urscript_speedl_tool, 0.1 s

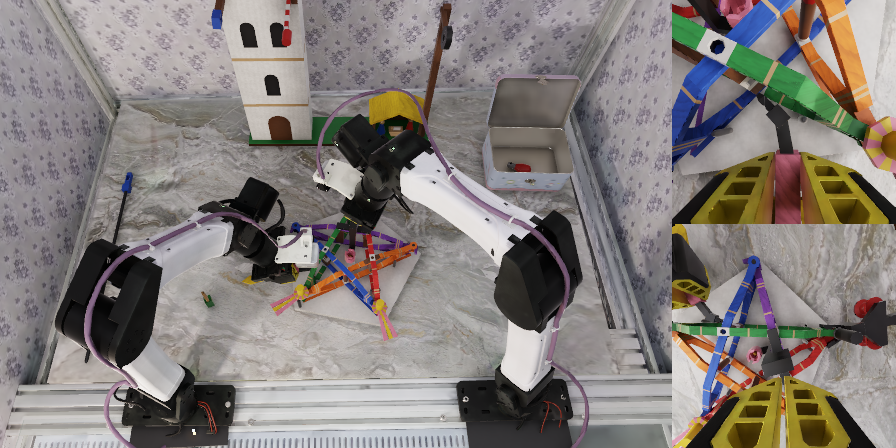R 25 800 471, -24 95 19, 45 -6 89, 0. L -104 907 402, 47 88 1, -3 3 -100, 15. Camera 953, -2 87 49, 100 2 0

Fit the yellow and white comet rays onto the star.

speedl(in_tool([-0.004, 0.001, 0.025, -0.01, 0.02, -0.01]), a=5) # right
rq_move(255) # right
speedl(in_tool([0.002, 0.005, 0.000, 0.00, 0.00, 0.00]), a=5) # left
rq_move(255) # left
